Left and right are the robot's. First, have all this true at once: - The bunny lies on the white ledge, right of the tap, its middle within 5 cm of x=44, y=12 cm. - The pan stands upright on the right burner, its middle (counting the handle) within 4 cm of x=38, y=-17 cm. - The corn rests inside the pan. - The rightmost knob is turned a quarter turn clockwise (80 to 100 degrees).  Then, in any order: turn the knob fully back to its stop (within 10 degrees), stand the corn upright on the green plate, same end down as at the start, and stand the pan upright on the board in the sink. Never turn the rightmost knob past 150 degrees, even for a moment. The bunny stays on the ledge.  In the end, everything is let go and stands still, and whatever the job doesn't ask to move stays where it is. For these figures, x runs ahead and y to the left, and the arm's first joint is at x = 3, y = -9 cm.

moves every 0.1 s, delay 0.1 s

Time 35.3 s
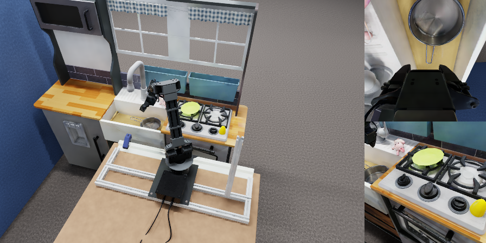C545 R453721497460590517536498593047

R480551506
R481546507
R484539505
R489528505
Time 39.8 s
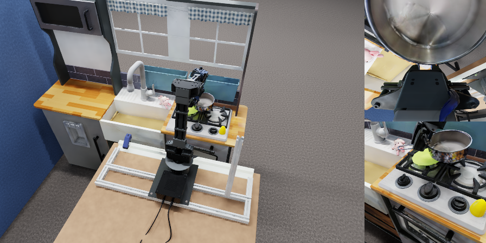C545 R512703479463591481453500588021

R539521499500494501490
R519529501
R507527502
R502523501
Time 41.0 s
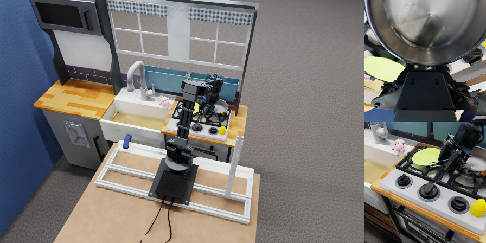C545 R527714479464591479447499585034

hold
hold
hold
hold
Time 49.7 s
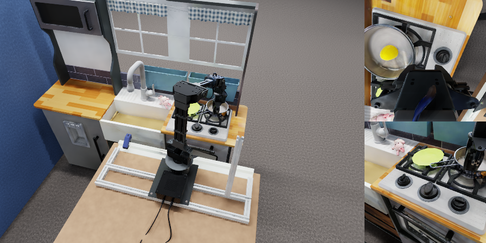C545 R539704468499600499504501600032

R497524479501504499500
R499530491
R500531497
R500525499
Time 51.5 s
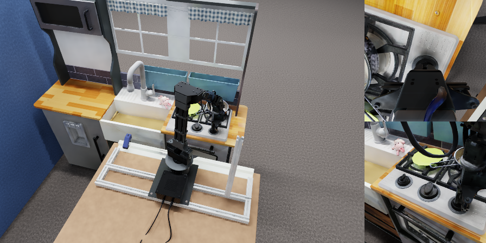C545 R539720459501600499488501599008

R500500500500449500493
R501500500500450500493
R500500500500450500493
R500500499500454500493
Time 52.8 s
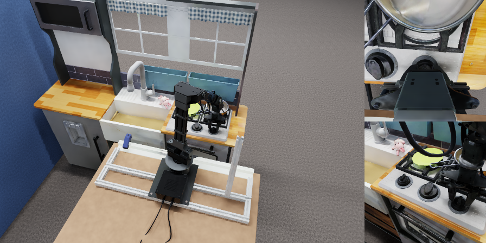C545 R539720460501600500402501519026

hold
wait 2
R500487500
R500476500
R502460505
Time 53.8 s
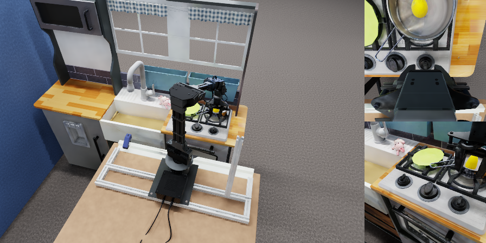C545 R540701468500600501405500531033

R508496552499519500508
R507498538499515499507
R504498526499509499500
R503498512499504499500
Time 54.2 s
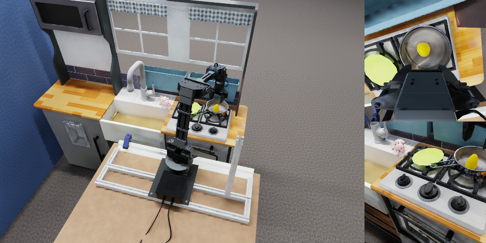C545 R543698486499600502416499555044

R502500504
hold
hold
hold
R501512500
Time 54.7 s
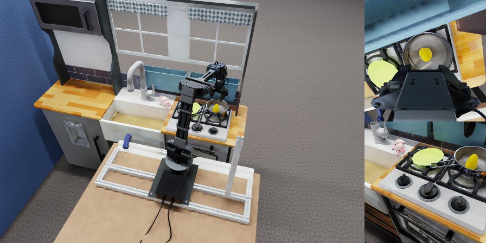C545 R544698488500600502417499556045

R501523501
R501532502
R499536501
R499530499
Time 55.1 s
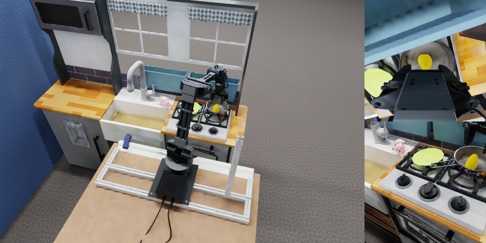C545 R545706490501600503417500556045

R499522498
R498512498499500501469
R498506498499500501469
R499503499499500500482
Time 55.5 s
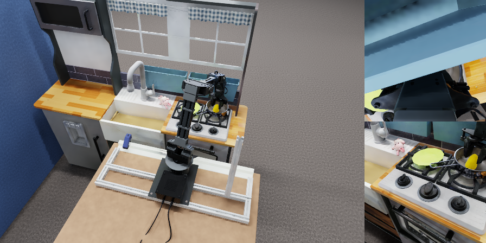C545 R545713490501600501417500556028

R498502499499500500491
R499502498500500501491
R499502498500500501491
R499493499
R499484499
R500472500
R500463501
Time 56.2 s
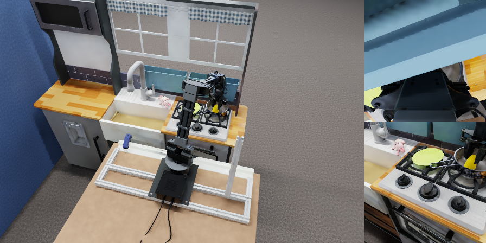C545 R544712489499600498418500557024

R502464504503500498490
R502471503503500498490
R501483502
R502490501
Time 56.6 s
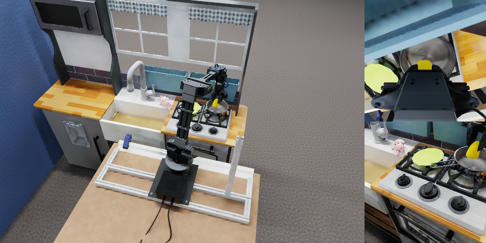C545 R544703489498600498418500557024

R502492501
R501492501
R502492501
R502493501
R501494501
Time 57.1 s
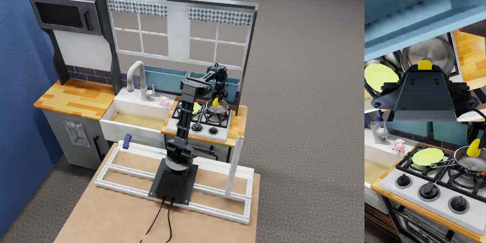C545 R544702489499600499418500557024

R500497500
hold
hold
hold
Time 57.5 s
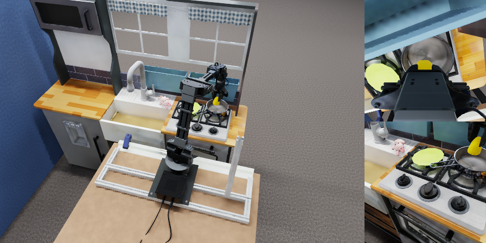C545 R544701489500600500418500557024

hold
R489499501500502500490
R477499502500504500490
R460498504500506500490
R448500503499508501490
R443500504500507500490
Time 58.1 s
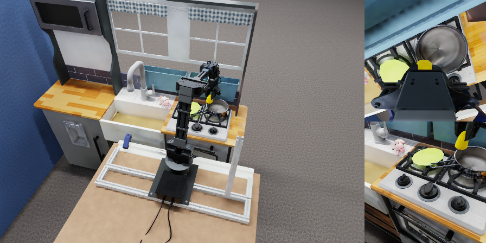C545 R533699491500600500424500565024

R443501504500508500490
R459514503500505500490
R475528501499502500490
R489533498
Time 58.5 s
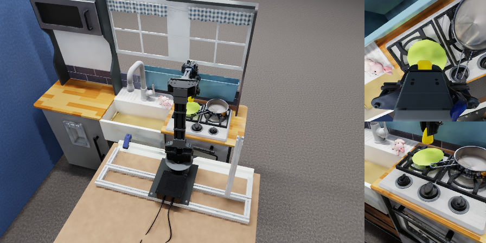C545 R512700494500600502430498572024

R497533497
R500530497
R499524497
R499516497
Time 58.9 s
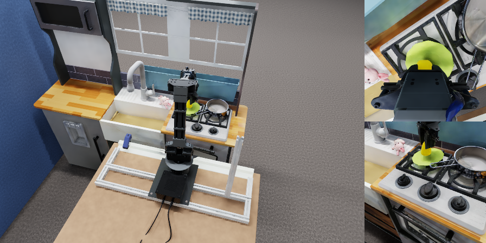C545 R512709494500600502431498573024

R499510497
R499507497499500501521
R499507497499500501521
R499507497498500500513
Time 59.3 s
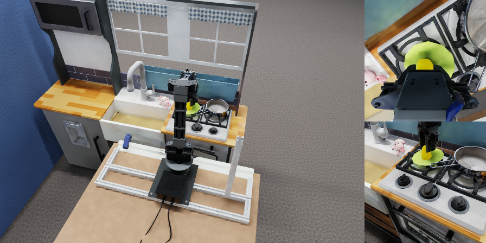C545 R512711494500600502431499573036

R499506498
R499505498
R499503499
R499502499
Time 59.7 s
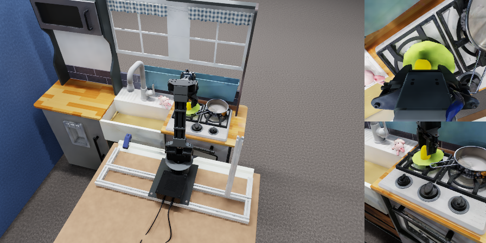C545 R512712493500600501431499573043

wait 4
R500487501
R501473501
R511464495497503505500
R521457493495506510500
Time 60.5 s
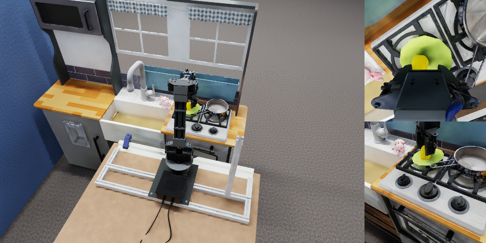C545 R511710491499600495431503573043

R538473486491511517500
R550491480487514522500
R543499483488512518505
R531503489491508513505
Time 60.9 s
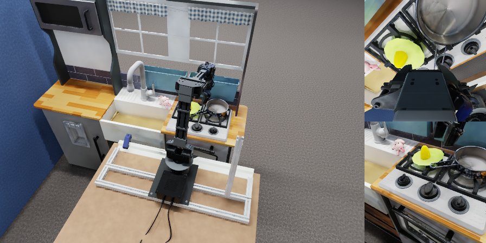C545 R526700484475595481443501582044

R514499496496503507500
R505498501
R500497502
R500497501
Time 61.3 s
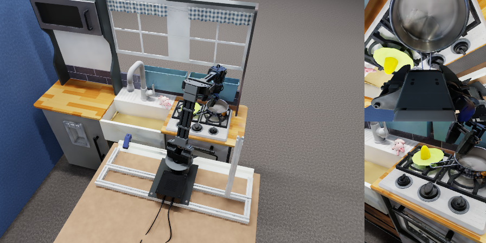C545 R531701482466591476447502585047

R501497501
R501497501
R501498501
hold
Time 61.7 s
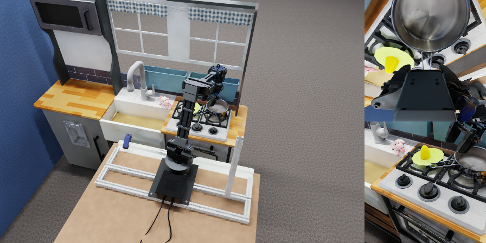C545 R531701482466591477447502584047

hold
R496508498
R493518495
R490524494
R488526492
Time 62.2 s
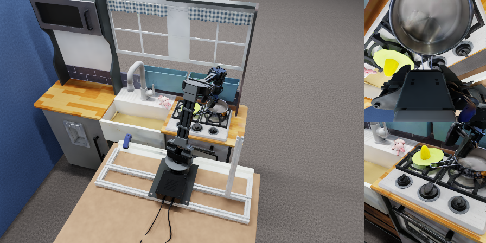C545 R530705481465591478447501585047

R490521493
R491515495
R494508498500499500460
R496504498500499500460
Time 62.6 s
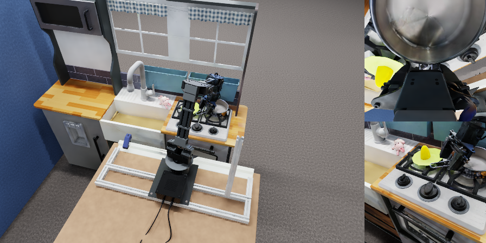C545 R528712479465591478448500585040

R497502499500499500468
R497502499499500500480
R497502499500500500480
R497502499500499500480
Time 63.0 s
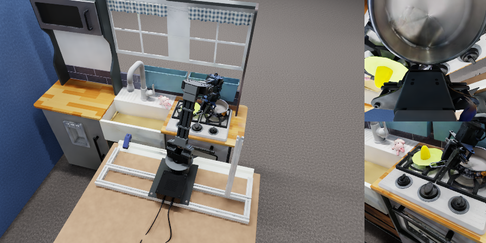C545 R528712479465591478448500585021

R497494499
R498486499
R499476500
R500467501
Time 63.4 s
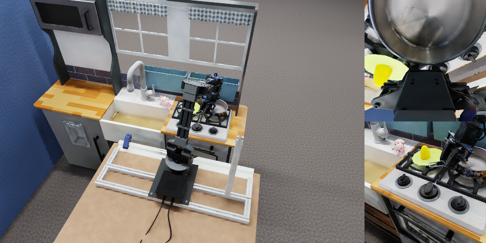C545 R527711478464590476446501584021

R502469502
R503473504503501498490
R502484502
R502490502
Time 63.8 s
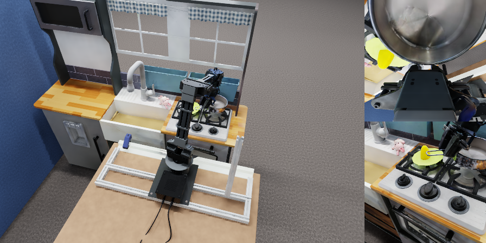C545 R526703478463589475446501584021

R502493502
R502493502
R502493502
R503493501
R501494501
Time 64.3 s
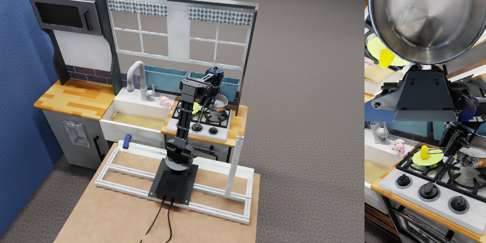C545 R526702478464590475446501584021

R501496501
hold
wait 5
R489497498500503500490
R477494496500506500490
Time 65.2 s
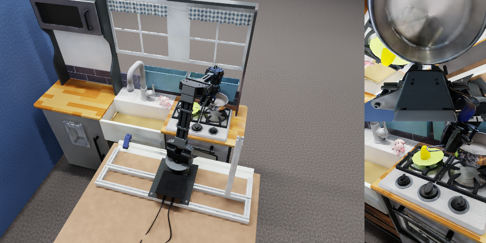C545 R526700479464590477447501585021

R458489495501509500490
R445490493500512500490
R439491497500512501490
R439494501500512501490
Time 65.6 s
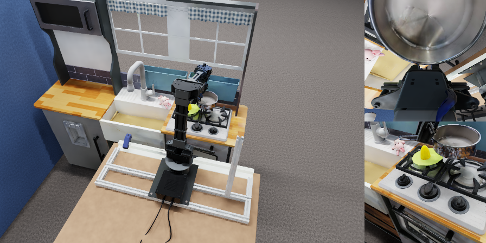C545 R509695478462591484463501593021

R439500507500513501490
R439503510500513501490
R439507513500513500490
R440508514500513500490
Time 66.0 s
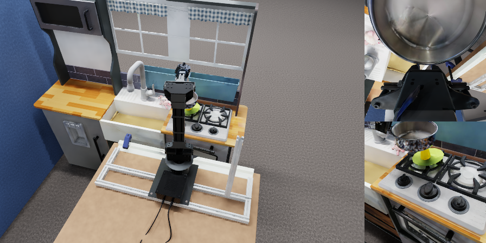C545 R484694482459591494485500599021

R440509514499512501490
R440511515499513501490
R442517517500513500490
R444525516499513500490
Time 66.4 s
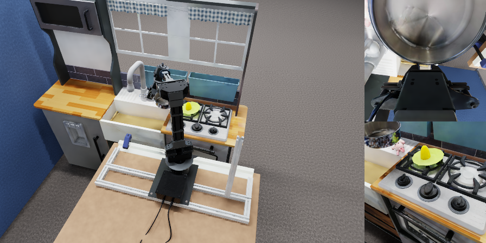C545 R460696489458591504507499600021

R461543511499507499490
R476558506
R488564502
R494563500497499499490
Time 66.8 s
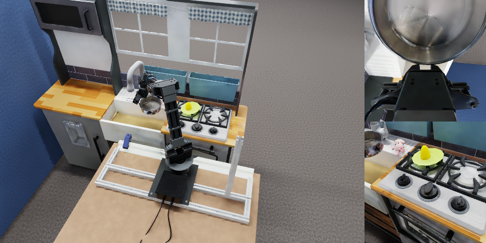C545 R445710495458590511517496598021

R498558498496500499490
R498553497497500499490
R498545497
R499540497
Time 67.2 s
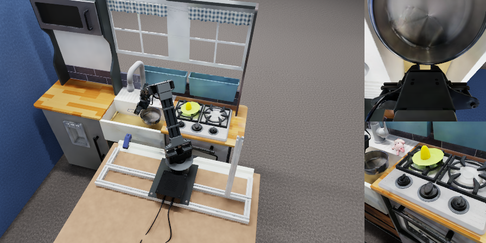C545 R443730497457590510517497598021

R500532496
R501526496
R501515497
R501509496
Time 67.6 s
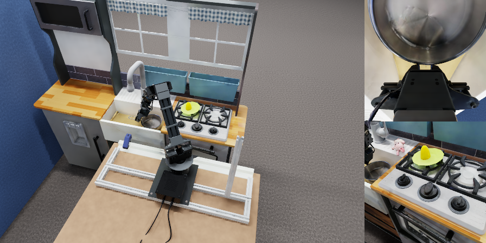C545 R443740496458590508517500599021

R500506497499500500522
R500505498500500500522
R500506497499500499517
R501506498
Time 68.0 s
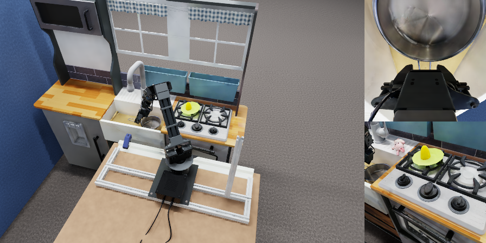C545 R443740496458590508517499599041

R500505497
R500504498
R500503498
R501502499
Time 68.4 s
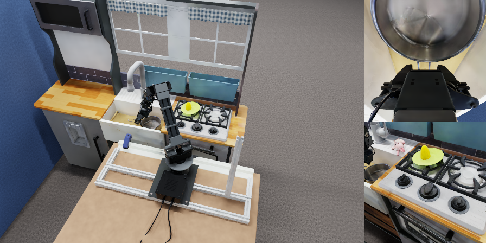C545 R443741495458591507517500599041

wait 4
R505489499
R510478498
R517461499
R523448498
R527443495
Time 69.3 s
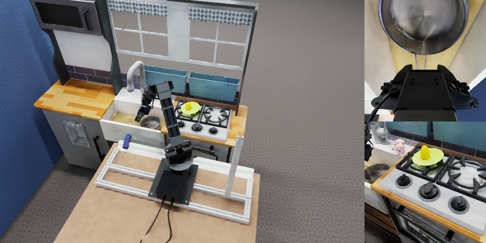C545 R446732494458590506515500599041

R527443491
R523447483502500500511
R522452477502501500511
R517463479501501500509
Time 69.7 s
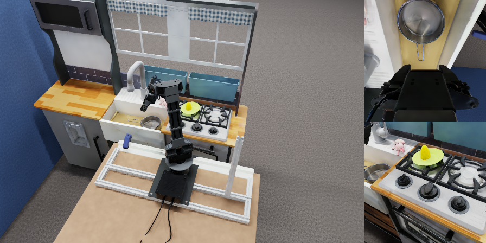C545 R455711489458590507515499599049

R513473484
R508486491
R504494497
R503499498
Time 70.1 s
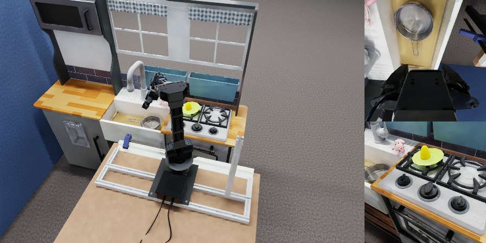C545 R459703484457590508516499599055

R503498498
R503498499
R503498499
R502498499
R501498499
hold
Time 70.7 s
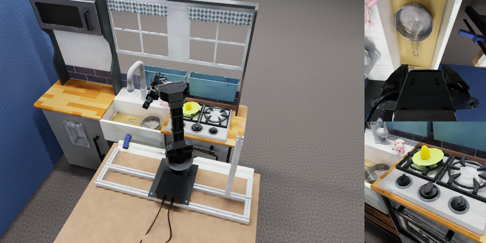C545 R459702483458590508516499599055

hold
hold
hold
hold
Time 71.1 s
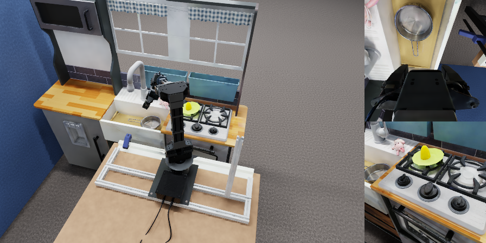C545 R459702483458590508516499599055

hold
hold
hold
hold
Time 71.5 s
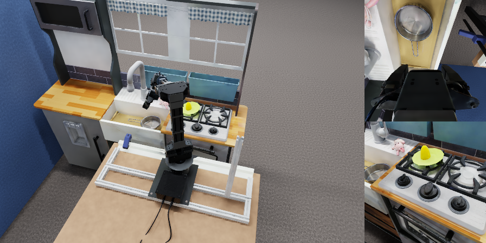C545 R459702483458590508516499599055

hold
hold
hold
hold
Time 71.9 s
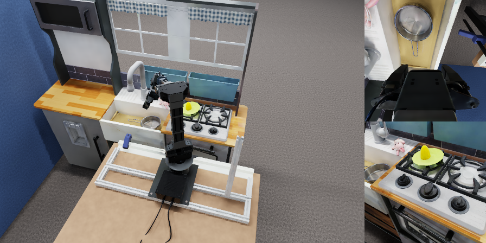C545 R459702483458590508516499599055

done
